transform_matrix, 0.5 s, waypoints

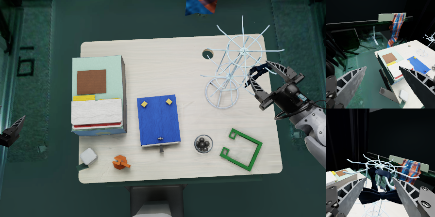R 432 -326 393, 83 53 -17, 55 -82 14, 62. L 345 386 357, 72 -34 -60, -40 -91 4, 78. Camera 149 -38 1163, 23 -1 -97, -5 -100 0
right matrix: 0.065 0.554 0.830 0.432 0.205 -0.821 0.532 -0.326 0.977 0.135 -0.167 0.393; gripper: 0.062
left matrix: 0.561 -0.404 0.723 0.345 -0.215 -0.914 -0.344 0.386 0.800 0.037 -0.599 0.357; gripper: 0.078

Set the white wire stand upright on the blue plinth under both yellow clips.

right matrix: 0.067 0.542 0.838 0.417 0.204 -0.829 0.520 -0.336 0.977 0.137 -0.166 0.397
